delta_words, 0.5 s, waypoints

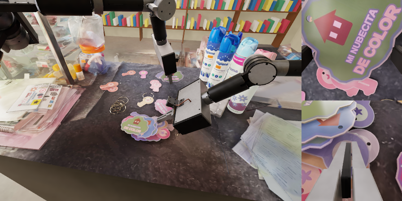R 34 363 318, -69 70 17, 23 -1 97, 0. L 75 330 541, 23 95 22, 22 18 -96, 71. Base. Head 9 41. Camera 394, 0 66 75, 100 0 0

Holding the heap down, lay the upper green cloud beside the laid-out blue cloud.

R near 1 tipaway 0 L right 90 down 10 away 75 tipaway 6 tipright 4 close 11 B500500499 E500500
